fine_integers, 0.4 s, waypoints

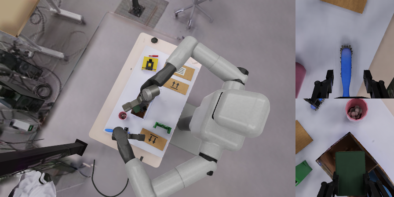R 416 91 235, 19 26 -95, 80 -60 0, 35. L 433 289 85, 0 -1 -100, -26 96 -1, 48. Camera 313 192 1240, 8 -17 -98, -91 -42 0
41648,9097,23478,-26475,-13209,-4406,3514,43300,28915,8491,4162,-31081,138,4811

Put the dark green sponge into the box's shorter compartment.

41276,10432,20566,-26791,-13903,-3006,2778,43308,28898,8507,4174,-31080,154,4856
